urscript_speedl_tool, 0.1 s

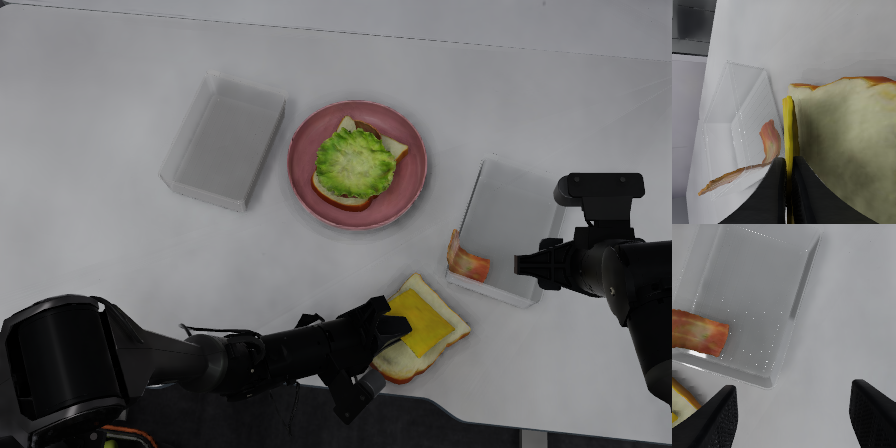R 276 737 251, 9 92 37, 100 -8 -4, 59. L 81 853 198, 84 46 31, -37 88 -31, 2. Camera 923, 0 93 37, 100 0 0

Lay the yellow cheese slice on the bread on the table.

speedl(in_tool([0.000, 0.000, 0.000, 0.00, 0.00, 0.00]), a=5) # right
rq_move(101) # right
speedl(in_tool([0.009, 0.044, -0.024, 0.03, -0.01, -0.01]), a=5) # left
rq_move(147) # left
